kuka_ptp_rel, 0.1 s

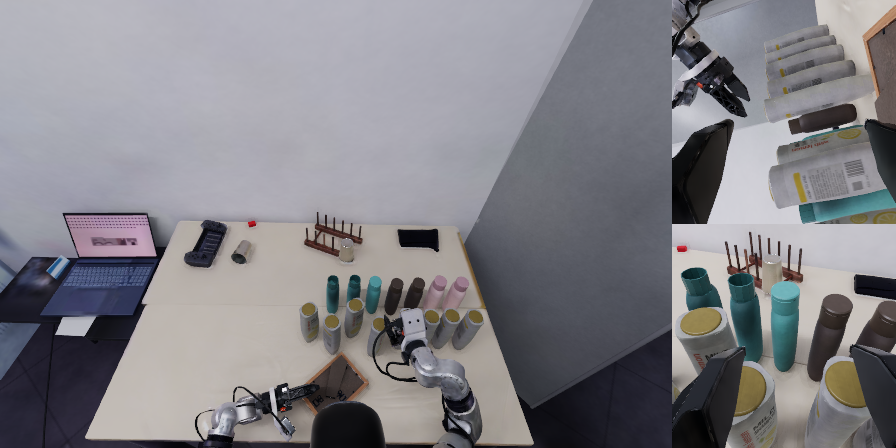R joints -48 -44 -8 -29 100 70 -58, 359 -150 233, 93 18 -33, 20 -98 4, 61. L joints -8 50 2 -6 76 -66 30, 218 74 124, 25 -97 -2, 26 9 -96, 76. Camera -43 44 1009, 69 -4 -72, -4 -100 2

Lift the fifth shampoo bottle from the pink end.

R: PTP_REL {A1 -1.16, A2 -0.53, A3 1.29, A4 0.14, A5 2.90, A6 0.28, A7 -0.88}
R: GRIP(62.2)
L: GRIP(76.3)
